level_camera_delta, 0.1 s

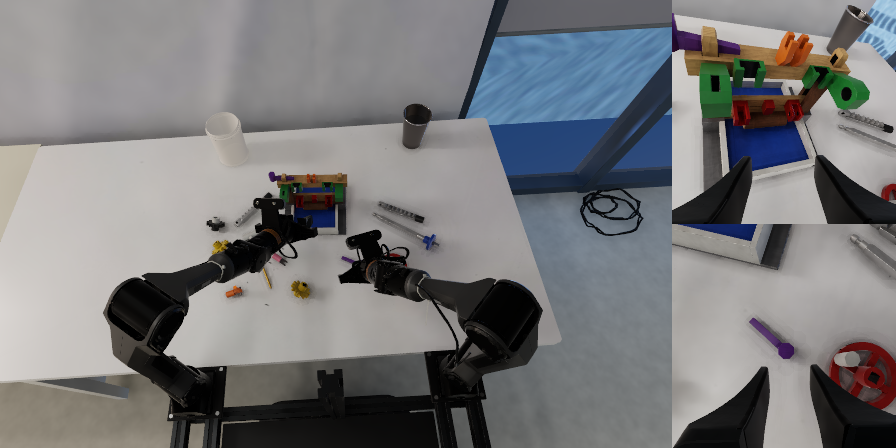R 53 914 389, -16 86 48, 95 1 30, 31. L -115 854 492, 39 58 72, 92 -30 -25, 50. Camera 979, -2 87 49, 100 3 0

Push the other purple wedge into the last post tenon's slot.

R499502501500500499499 L501532514513495493499
